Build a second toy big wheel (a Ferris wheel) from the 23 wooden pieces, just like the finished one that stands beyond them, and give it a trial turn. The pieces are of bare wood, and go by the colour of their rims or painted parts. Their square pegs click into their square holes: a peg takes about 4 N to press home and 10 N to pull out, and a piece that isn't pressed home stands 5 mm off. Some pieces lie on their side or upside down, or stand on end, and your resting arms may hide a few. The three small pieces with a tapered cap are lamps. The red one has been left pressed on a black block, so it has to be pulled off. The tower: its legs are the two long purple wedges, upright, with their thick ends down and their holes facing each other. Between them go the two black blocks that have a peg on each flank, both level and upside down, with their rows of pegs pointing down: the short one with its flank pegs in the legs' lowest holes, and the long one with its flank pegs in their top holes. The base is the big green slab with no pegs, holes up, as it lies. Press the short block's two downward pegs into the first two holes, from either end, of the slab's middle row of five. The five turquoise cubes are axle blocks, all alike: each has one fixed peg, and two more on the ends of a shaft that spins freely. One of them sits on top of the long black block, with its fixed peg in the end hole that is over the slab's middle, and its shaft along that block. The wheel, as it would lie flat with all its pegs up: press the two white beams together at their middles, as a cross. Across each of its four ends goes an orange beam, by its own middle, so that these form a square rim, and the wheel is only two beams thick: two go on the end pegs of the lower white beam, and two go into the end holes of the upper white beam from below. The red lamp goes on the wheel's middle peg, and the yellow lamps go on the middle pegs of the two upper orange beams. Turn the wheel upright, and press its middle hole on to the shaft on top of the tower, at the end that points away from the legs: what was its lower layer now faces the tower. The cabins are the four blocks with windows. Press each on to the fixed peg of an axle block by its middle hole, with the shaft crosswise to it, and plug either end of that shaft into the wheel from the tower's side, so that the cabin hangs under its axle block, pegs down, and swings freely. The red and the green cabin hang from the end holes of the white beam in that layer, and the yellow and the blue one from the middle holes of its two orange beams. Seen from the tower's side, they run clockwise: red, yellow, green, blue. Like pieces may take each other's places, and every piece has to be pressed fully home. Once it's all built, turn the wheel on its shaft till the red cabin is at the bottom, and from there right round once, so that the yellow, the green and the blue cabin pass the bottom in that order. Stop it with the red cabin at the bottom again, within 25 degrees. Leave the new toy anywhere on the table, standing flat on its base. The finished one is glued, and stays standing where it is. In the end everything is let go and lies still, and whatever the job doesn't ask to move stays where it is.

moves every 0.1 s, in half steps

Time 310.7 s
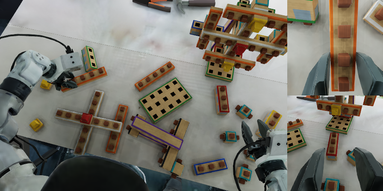C568 R570639283493531595600501507039e566589212 L442661324535593513537500407031e423607272

L487522499498510502490
L490520500500506500490
L492518502
L492516500500502500490
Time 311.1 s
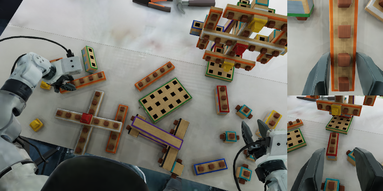C568 R570639283493531595600501507039e566589212 L441665323534594510531500405031e424609273

L494514501500504500490
L494516499
L494512501
L496506501
